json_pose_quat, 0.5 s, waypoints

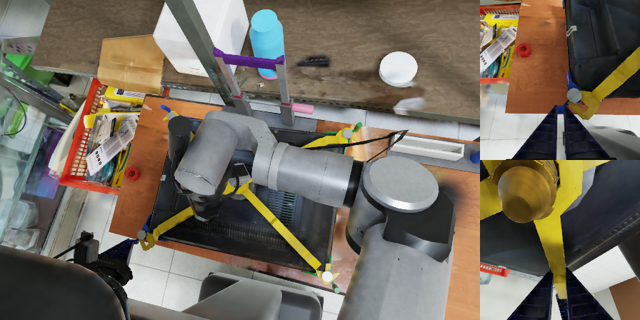R 216 82 139, -22 29 -93, -81 -58 1, 18. L 108 243 114, 71 -2 -71, -3 -100 0, 11. Camera 179 -173 854, 22 23 -95, 18 -96 -20
{"right": {"position": [0.216, 0.082, 0.139], "rotation": [0.079, -0.873, 0.450, 0.169], "gripper": 0.018}, "left": {"position": [0.108, 0.243, 0.114], "rotation": [0.007, 0.924, -0.011, 0.382], "gripper": 0.011}}

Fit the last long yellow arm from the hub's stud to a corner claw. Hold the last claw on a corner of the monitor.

{"right": {"position": [0.222, 0.086, 0.139], "rotation": [0.086, -0.862, 0.471, 0.165], "gripper": 0.000}, "left": {"gripper": 0.000}}
